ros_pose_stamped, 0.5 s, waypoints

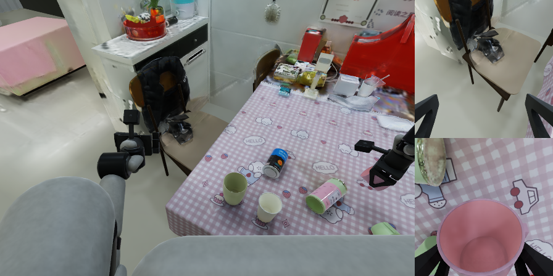R 437 -506 113, 0 -1 -100, 63 -78 0, 59. L 557 280 194, 87 1 -50, 0 -100 -1, 89. Base. Camera 62 58 698, 70 0 -72, 0 -100 0
right_pose: {position: {x: 0.4374, y: -0.5057, z: 0.1127}, orientation: {x: 0.943, y: 0.332, z: -0.003, w: 0.002}}
right_gripper: {position: 0.0588}
left_pose: {position: {x: 0.5570, y: 0.2798, z: 0.1935}, orientation: {x: -0.866, y: 0.003, z: -0.500, w: 0.005}}
left_gripper: {position: 0.0894}
base: {forward: 0.0000, left: 0.0000, turn_left: 0.000}

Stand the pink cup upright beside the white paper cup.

right_pose: {position: {x: 0.4346, y: -0.5094, z: 0.1196}, orientation: {x: 0.943, y: 0.333, z: 0.016, w: -0.005}}
right_gripper: {position: 0.0543}
left_pose: {position: {x: 0.5569, y: 0.2797, z: 0.1933}, orientation: {x: -0.866, y: 0.004, z: -0.499, w: 0.006}}
left_gripper: {position: 0.0892}
base: {forward: 0.0000, left: 0.0000, turn_left: -0.001}
